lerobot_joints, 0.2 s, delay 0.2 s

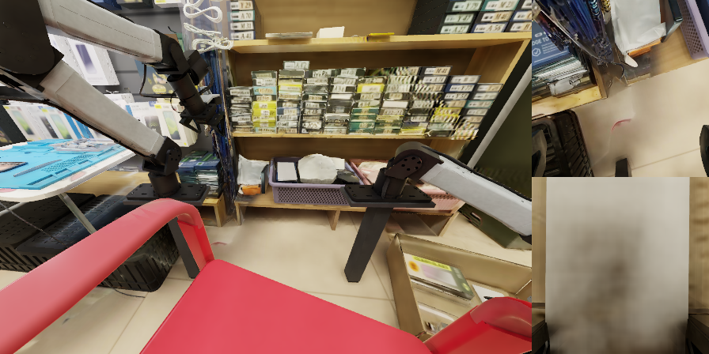R joints -124 200 145 -41 -23 -105, -190 -693 21, 38 -14 -91, -35 -94 0, 80. L joints -19 51 40 -50 0 0, 209 227 510, 46 -16 -87, -33 -94 0, 98. Camera -393 12 669, 87 3 -50, 3 -100 -1
{"right_j1.pos": -124.5, "right_j2.pos": 199.6, "right_j3.pos": 144.7, "right_j4.pos": -41.4, "right_j5.pos": -23.4, "right_j6.pos": -105.3, "right_grip.pos": 81, "left_j1.pos": -18.8, "left_j2.pos": 50.6, "left_j3.pos": 40.0, "left_j4.pos": -50.3, "left_j5.pos": 0.2, "left_j6.pos": 0.4, "left_grip.pos": 99}

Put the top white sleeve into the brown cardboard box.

{"right_j1.pos": -123.7, "right_j2.pos": 200.8, "right_j3.pos": 144.2, "right_j4.pos": -41.7, "right_j5.pos": -24.4, "right_j6.pos": -104.6, "right_grip.pos": 94, "left_j1.pos": -18.8, "left_j2.pos": 50.6, "left_j3.pos": 40.0, "left_j4.pos": -50.3, "left_j5.pos": 0.2, "left_j6.pos": 0.4, "left_grip.pos": 100}
